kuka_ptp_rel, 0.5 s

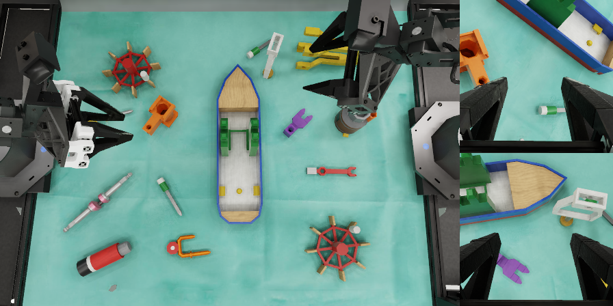R joints -16 -24 42 -1 30 -7, 95 -129 214, 18 66 -73, 98 -17 8, 56. L joints -6 -42 64 34 21 -74, 9 189 176, 12 -76 -64, -79 -46 41, 45. Camera -133 2 687, 19 1 -98, 1 -100 -1

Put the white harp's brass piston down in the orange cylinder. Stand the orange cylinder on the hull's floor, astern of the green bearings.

R: PTP_REL {A1 -5.56, A2 17.00, A3 -17.95, A4 0.50, A5 19.38, A6 0.45}
R: GRIP(55.2)
L: PTP_REL {A1 -11.02, A2 16.85, A3 -3.47, A4 14.82, A5 15.92, A6 -31.22}
L: GRIP(44.4)
